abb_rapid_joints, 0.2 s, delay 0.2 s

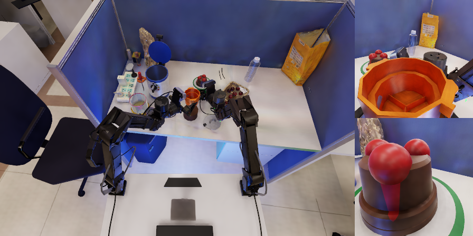R joints 13 136 70 61 -11 -1, 573 -120 60, 89 44 -13, 44 -90 0, 21. L joints -33 109 54 51 18 -2, 402 -45 163, 58 -81 -8, -80 -59 12, 67. Camera -172 12 916, 52 1 -85, 1 -100 -1
T_ROB_R: MoveAbsJ [13.2,136.2,70.5,60.6,-11.2,-1.2], vmax, fine, tool0;
T_ROB_R: g_MoveTo 21.1;
T_ROB_L: MoveAbsJ [-32.7,109.2,54.1,51.2,18.4,-1.9], vmax, fine, tool0;
T_ROB_L: g_MoveTo 67.3;

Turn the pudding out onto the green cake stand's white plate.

T_ROB_R: MoveAbsJ [13.2,136.6,70.7,61.4,-10.3,-1.0], vmax, fine, tool0;
T_ROB_R: g_MoveTo 7.3;
T_ROB_L: MoveAbsJ [-32.4,124.7,51.7,71.7,16.8,2.9], vmax, fine, tool0;
T_ROB_L: g_MoveTo 53.9;
